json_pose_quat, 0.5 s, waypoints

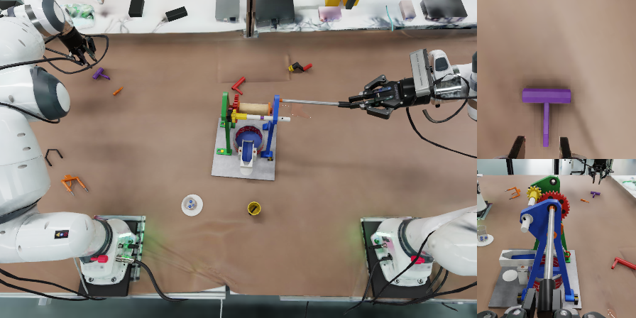R 373 -298 321, 9 87 -48, 100 -9 2, 16. L 741 697 97, -2 -1 -100, 90 -44 -2, 31. Camera -10 28 930, 33 2 -94, 0 -100 -3
{"right": {"position": [0.373, -0.298, 0.321], "rotation": [0.336, -0.633, -0.584, -0.382], "gripper": 0.016}, "left": {"position": [0.741, 0.697, 0.097], "rotation": [0.003, -0.850, -0.527, 0.010], "gripper": 0.031}}

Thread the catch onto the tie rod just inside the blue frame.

{"right": {"rotation": [0.336, -0.632, -0.584, -0.382], "gripper": 0.000}, "left": {"position": [0.741, 0.698, 0.069], "rotation": [0.002, -0.852, -0.523, 0.010], "gripper": 0.030}}
